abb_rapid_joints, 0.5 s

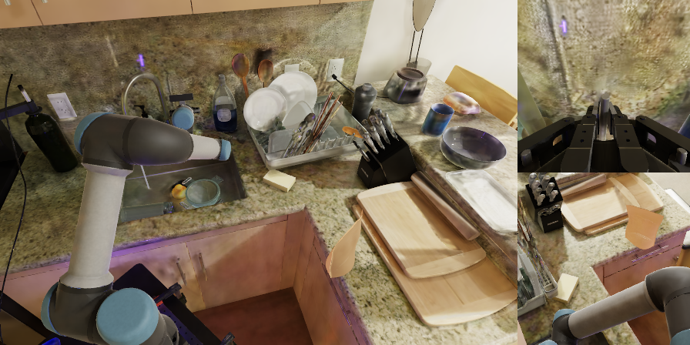R joints -153 -43 83 -193 -67 -11, 660 595 141, 55 72 -42, 79 -61 -1, 9. Camera -5 -387 854, 55 46 -69, 64 -77 0
MoveAbsJ [-152.9,-42.8,83.2,-193.3,-67.1,-10.7], vmax, fine, tool0;
g_MoveTo 8.6;

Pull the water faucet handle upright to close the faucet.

MoveAbsJ [-153.4,-40.8,85.2,-204.3,-65.8,-8.9], vmax, fine, tool0;
g_MoveTo 29.6;
